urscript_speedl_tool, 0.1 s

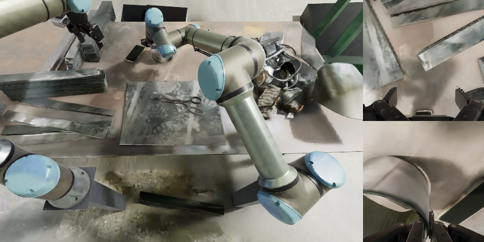R -166 671 901, -19 84 51, -97 -8 -23, 7. L -381 489 666, 2 100 6, -93 0 37, 88. Camera 743, 1 86 50, 100 -1 0

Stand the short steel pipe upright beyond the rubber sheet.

speedl(in_tool([0.009, -0.001, 0.006, 0.00, 0.00, 0.00]), a=5) # right
rq_move(241) # right
speedl(in_tool([0.000, 0.000, 0.000, 0.00, 0.00, 0.00]), a=5) # left
rq_move(0) # left
